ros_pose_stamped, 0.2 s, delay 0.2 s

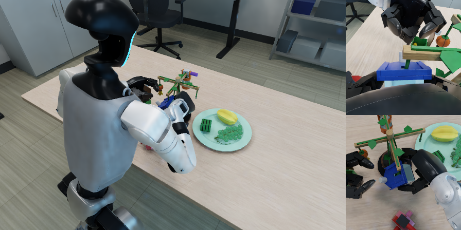R 263 38 127, -14 84 -52, 97 23 10, 52, tips -36 52 135, -39 113 127, -59 42 53. L 257 106 161, 12 -99 5, 99 12 0, 29, tips 25 65 119, 26 102 121, 54 44 49. Camera -220 -413 694, 55 48 -68, 66 -75 0
right_pose: {position: {x: 0.2627, y: 0.0384, z: 0.1272}, orientation: {x: -0.520, y: -0.698, z: -0.340, w: 0.356}}
right_gripper: {position: 0.0517}
right_thumb: {thumb_x: -0.0362, thumb_y: 0.0525, thumb_z: 0.1346}
right_index: {index_x: -0.0387, index_y: 0.1125, index_z: 0.1272}
right_middle: {middle_x: -0.0591, middle_y: 0.0421, middle_z: 0.0530}
left_pose: {position: {x: 0.2566, y: 0.1061, z: 0.1607}, orientation: {x: 0.457, y: 0.515, z: -0.482, w: 0.543}}
left_gripper: {position: 0.0286}
left_thumb: {thumb_x: 0.0254, thumb_y: 0.0651, thumb_z: 0.1186}
left_index: {index_x: 0.0259, index_y: 0.1020, index_z: 0.1210}
left_middle: {middle_x: 0.0544, middle_y: 0.0442, middle_z: 0.0486}

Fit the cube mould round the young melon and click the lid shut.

right_pose: {position: {x: 0.2637, y: 0.0386, z: 0.1283}, orientation: {x: -0.512, y: -0.680, z: -0.358, w: 0.382}}
right_gripper: {position: 0.0056}
left_pose: {position: {x: 0.2567, y: 0.1061, z: 0.1608}, orientation: {x: 0.457, y: 0.515, z: -0.482, w: 0.543}}
left_gripper: {position: 0.0346}
left_thumb: {thumb_x: 0.0252, thumb_y: 0.0658, thumb_z: 0.1185}
left_index: {index_x: 0.0257, index_y: 0.1013, index_z: 0.1208}
